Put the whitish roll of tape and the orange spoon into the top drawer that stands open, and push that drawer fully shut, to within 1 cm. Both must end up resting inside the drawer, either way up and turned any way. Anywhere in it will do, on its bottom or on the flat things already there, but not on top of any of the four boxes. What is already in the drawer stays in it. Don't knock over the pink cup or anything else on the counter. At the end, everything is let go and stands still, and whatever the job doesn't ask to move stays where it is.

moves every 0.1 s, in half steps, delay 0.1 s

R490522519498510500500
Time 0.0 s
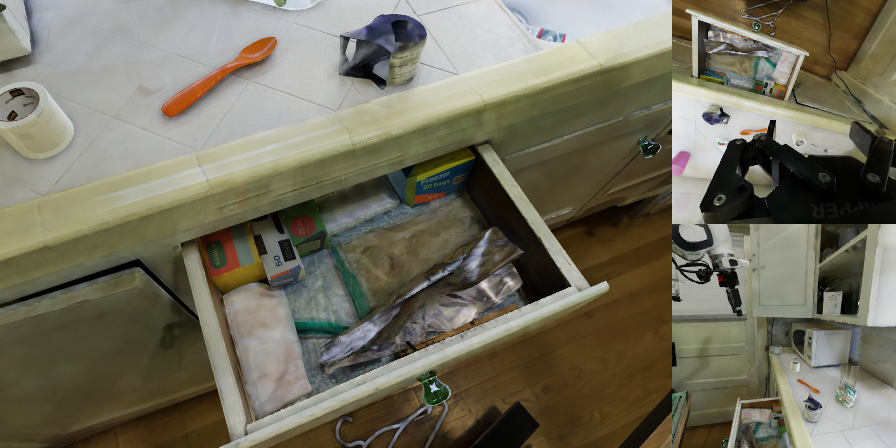C563 R493501267478597509424488436089e593446176

R482542539496522497500
R480548543496524497500
R475560556494530497500
R472564562494536497500
R472562562494536497500
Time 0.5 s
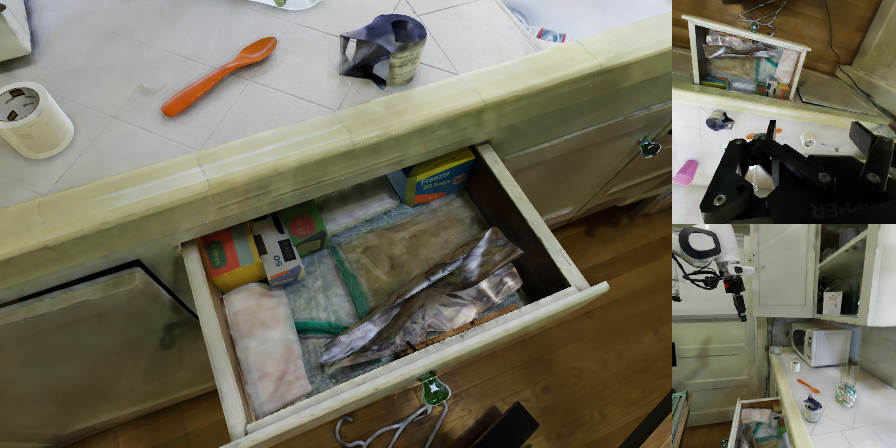C563 R491507272480597509418488445089e588442179

R469566565494540497490
R467568567494542497490
R468558559494540499493
R464558560492542499494
R461556564492544499494
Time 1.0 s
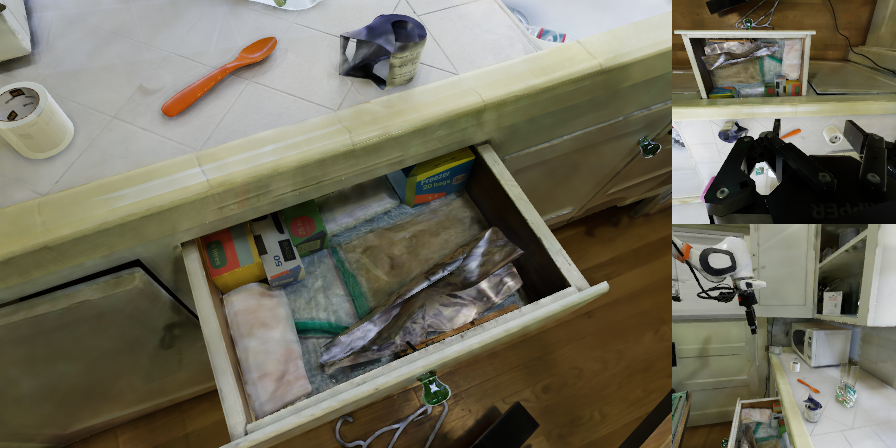C563 R487520283485598511407489466078e575434187

R465546558492538499500
R464552562492540499495
R461556566492542499495
R466548559494538499500
R466552563492540499495
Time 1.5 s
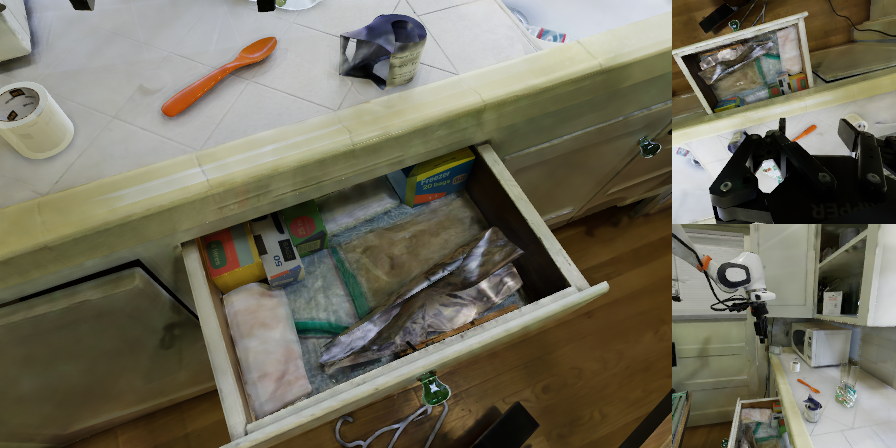C563 R482530292488599510401489490067e563430198

R465556569493542497495
R470548562494536497500
R469554567495538495494
R467558569495542495494
R470550562497536495500
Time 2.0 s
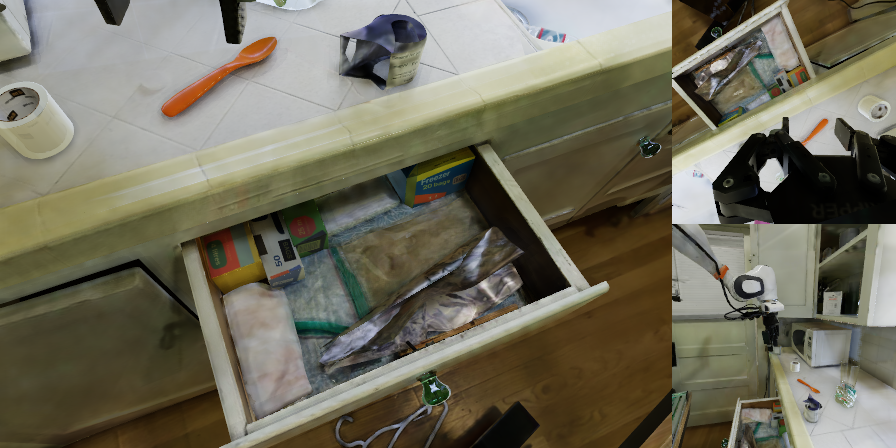C563 R477540302491599507401490513058e553428212

R467554565497538495495
R467558569495540495495
R470552563496536497500
R469558567494538497500
R468562571494540497500
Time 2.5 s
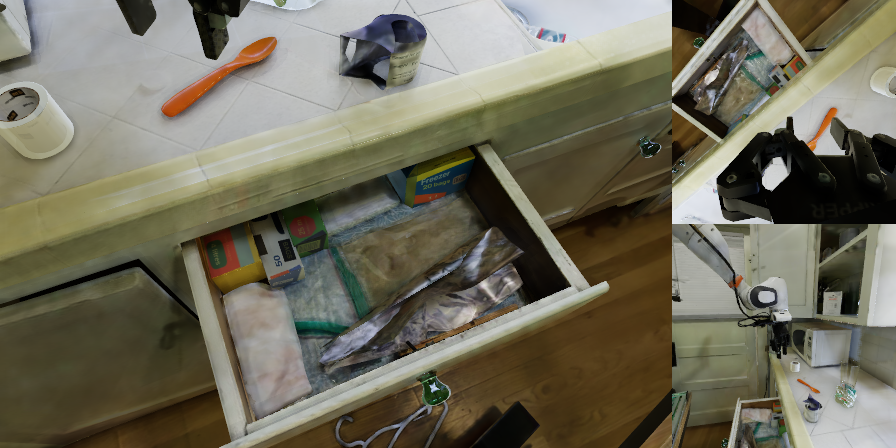C563 R473550311495600505407494536051e545430228

R469558565494538497500
R467562569496538497500
R468568571496538497500
R470566572496538497500
R470570574496534497500
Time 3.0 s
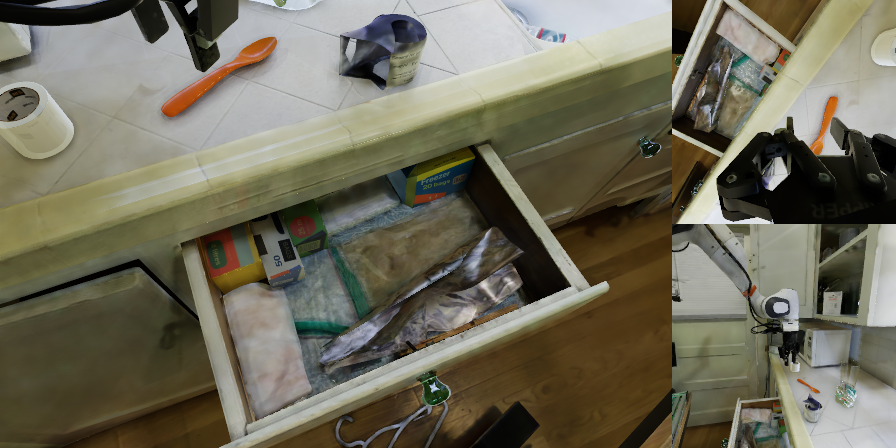C563 R468561321498600502418497557051e539436243

R470570572497532495500
R469566565497526495500
R473556556499522496500
R477548547499514496500
R484538540501508496500
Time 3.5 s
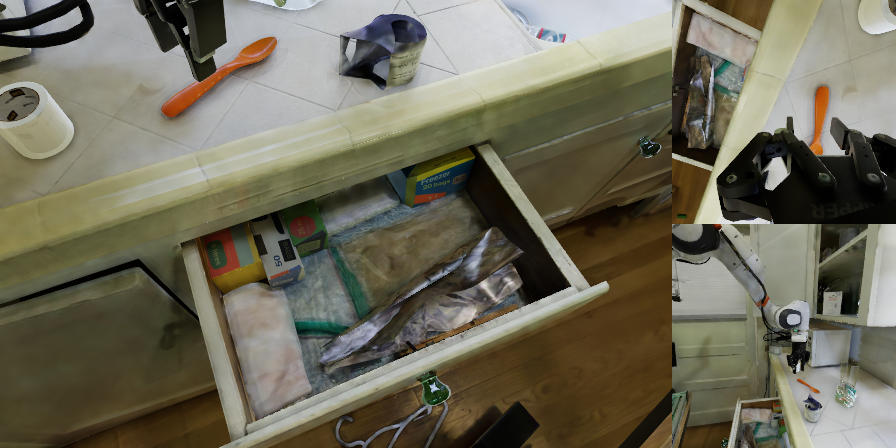C563 R464573330499600499428500570051e532444256

R488530532503506496500
R492524529
R493520525
R496514522
R496514520
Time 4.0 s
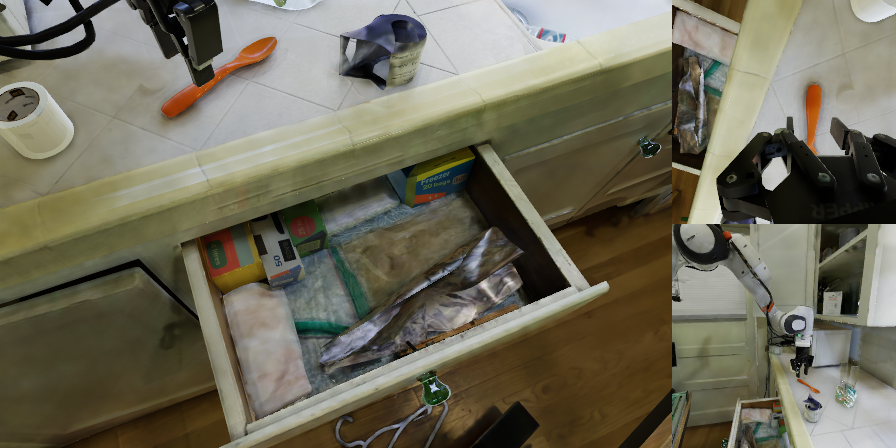C563 R462578334499600499430501571051e529449261

R496514520
R496516520
R496516520
R499512516
R499508514
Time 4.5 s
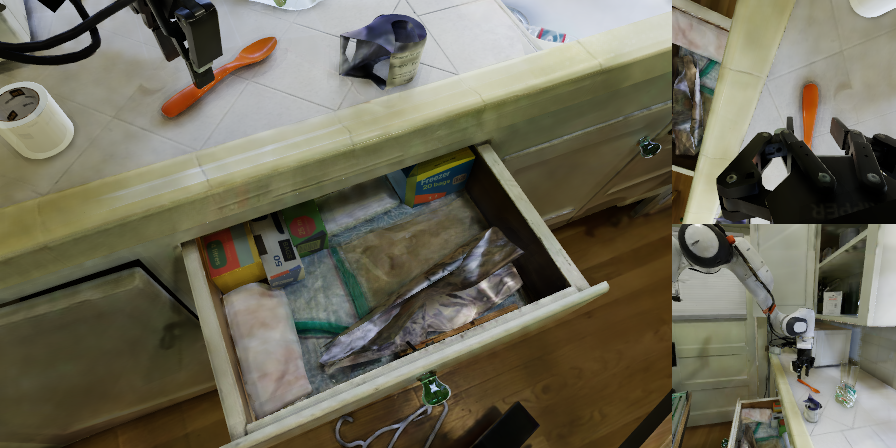C563 R461581336499600499430501572051e528451262

R500504512
R500500510
R502500511
R502500511
R502500509
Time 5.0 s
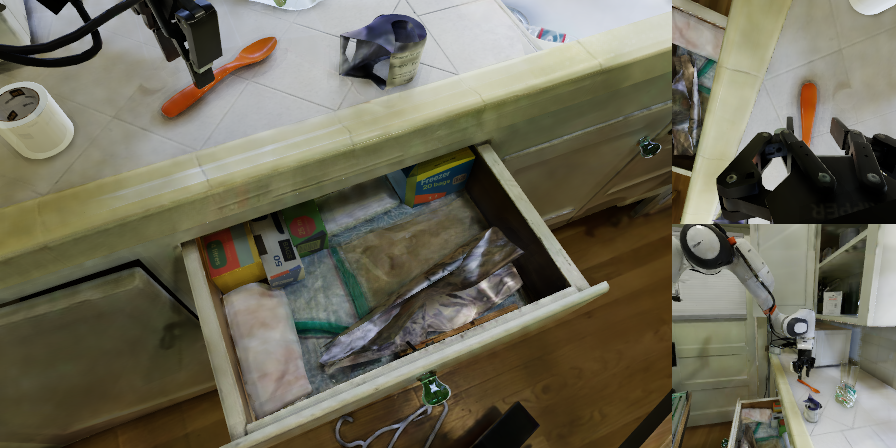C563 R461581337500600499430500572051e528452263

R501502506
hold
hold
hold
hold
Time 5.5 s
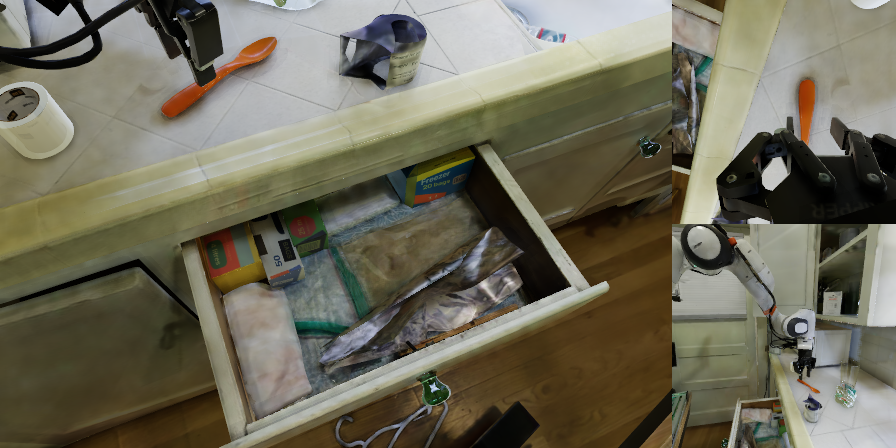C563 R461581338500600500431500572051e527452263

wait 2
R503512505498498500500
R506524509498496500500
R504524509
R504530509500494502500
R500530508500494502500
R501528506500492502500
R501524504500492502500
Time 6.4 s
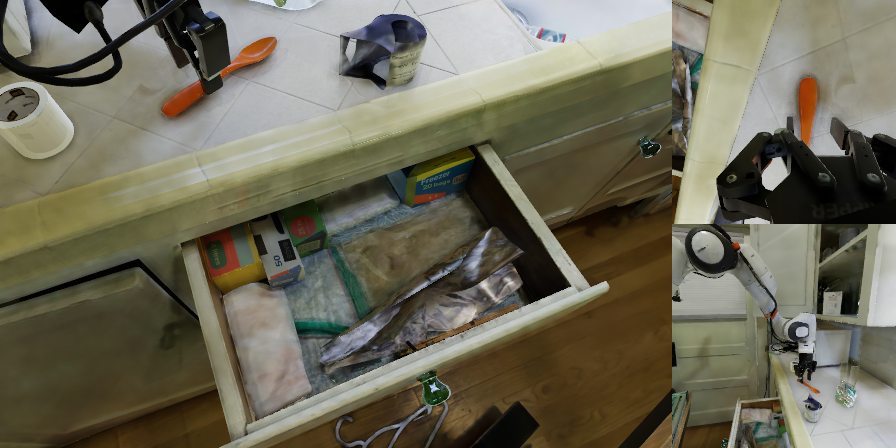C563 R461586339501600500431500572051e527454265

R501520504500494502500
R501518504
R501516504
R502514502
R500500500500500500500
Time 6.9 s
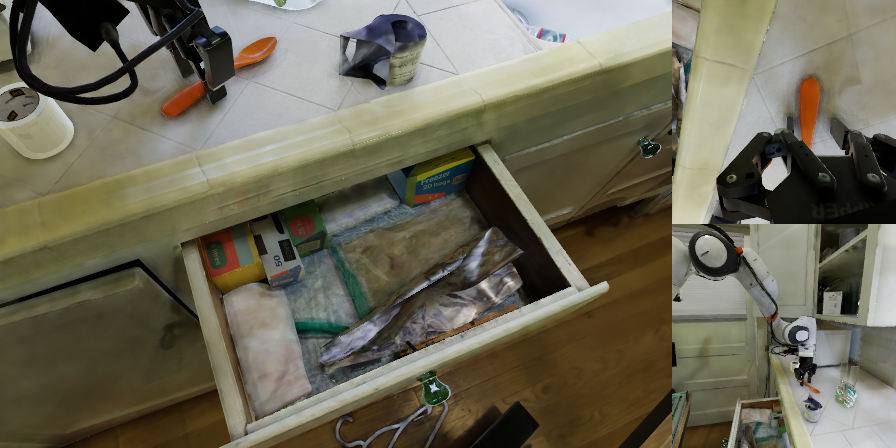C563 R461589339500600500430500572051e526456267

hold
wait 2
R500500500500500500460
R500502500500500500460
R502502498500500500460
R503504494498500500464
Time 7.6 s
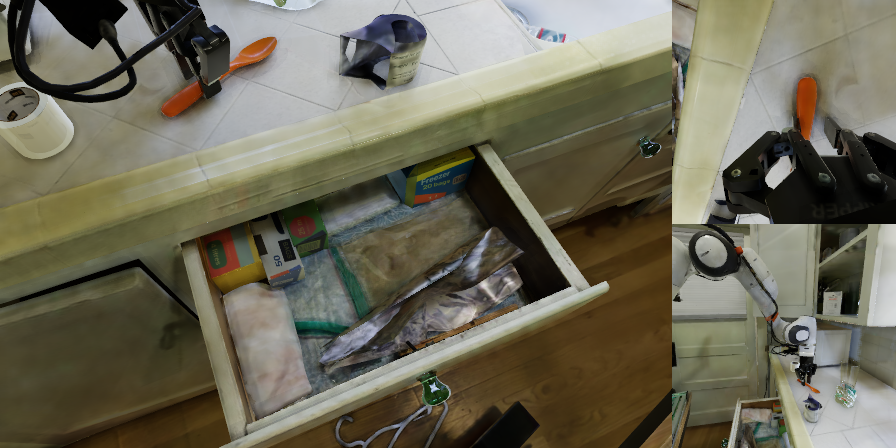C563 R461589340500600501430499572031e526456267

R505506493498500500474
R505506493498500498482
R505506493498500498482
R505506493498500498482
R505506493
R505506493
R512482478
R519460463
R536424440498502500490
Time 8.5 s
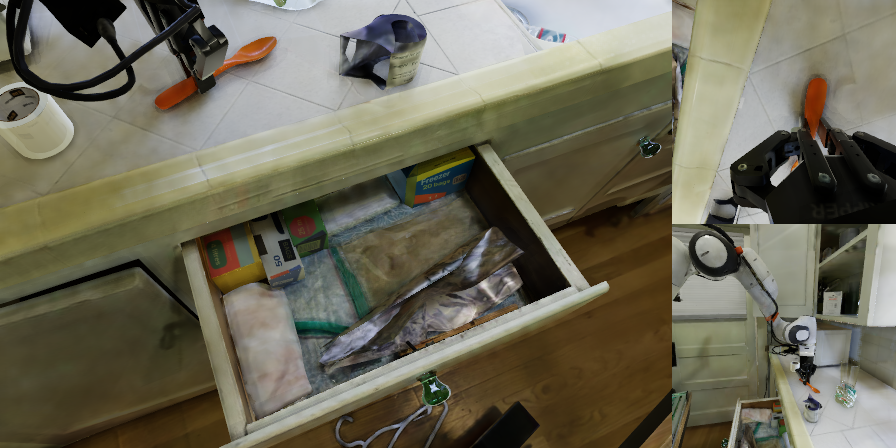C563 R461589340500600501430499571019e526455266

R552390420500504502490
R570370401501508504490
R561390416499506504490
R575394406499506504490
R580418411499506504490
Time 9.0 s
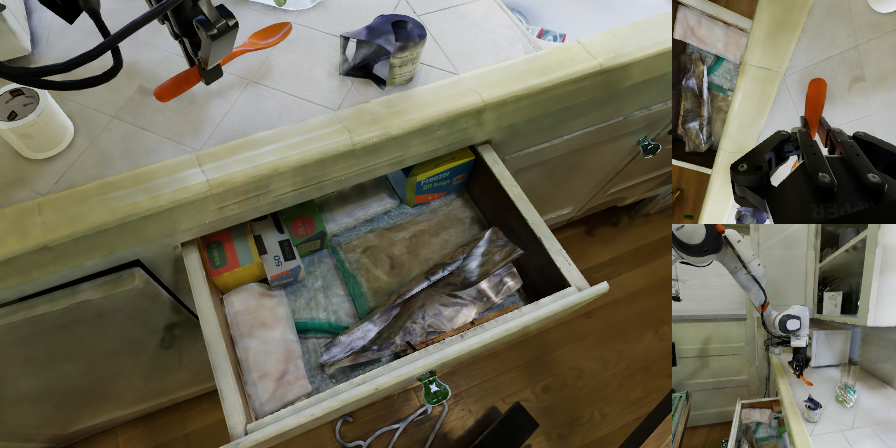C563 R468576331499600503432498573019e532444255

R586432410499506504490
R588440413501504504490
R566454433501502506490
R566466439503502507490
R570476442504502509490
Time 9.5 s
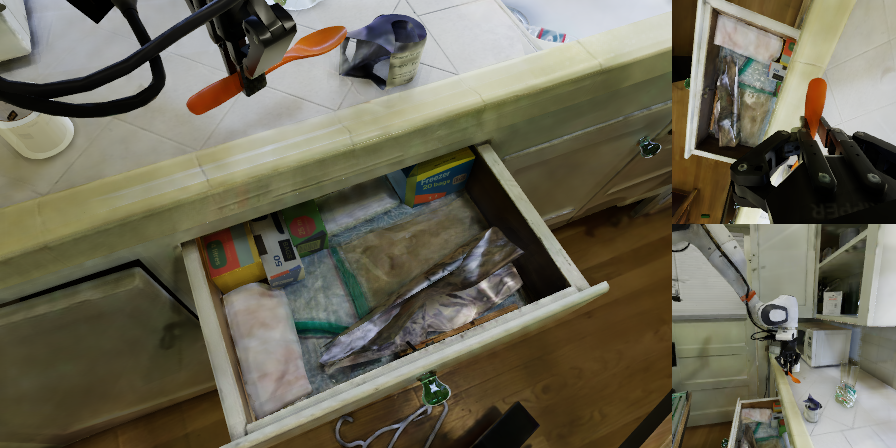C563 R481567318500600502436498576019e541434241

R581484440504502509490
R566484451505500507490
R569492456505500507490
R571502458507500507490
R579514458507502507490
